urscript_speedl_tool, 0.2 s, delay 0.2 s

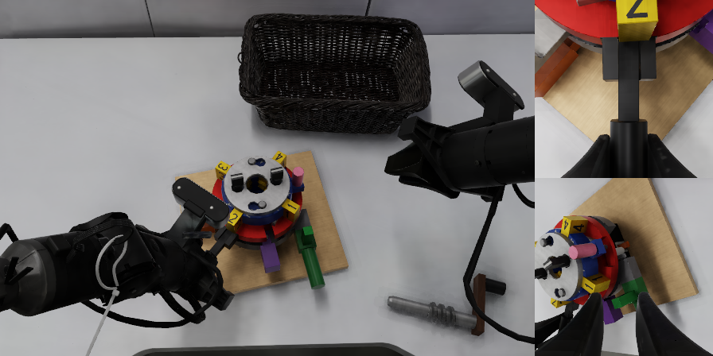R 156 491 293, -52 79 33, 78 59 -18, 19. L -78 625 224, 24 92 30, 80 -2 -60, 17. Camera 698, 1 87 50, 100 -1 0

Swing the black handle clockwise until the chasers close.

speedl(in_tool([0.000, 0.000, 0.000, 0.00, 0.00, 0.00]), a=5) # right
rq_move(203) # right
speedl(in_tool([-0.001, -0.022, 0.000, -0.07, 0.00, 0.16]), a=5) # left
rq_move(255) # left
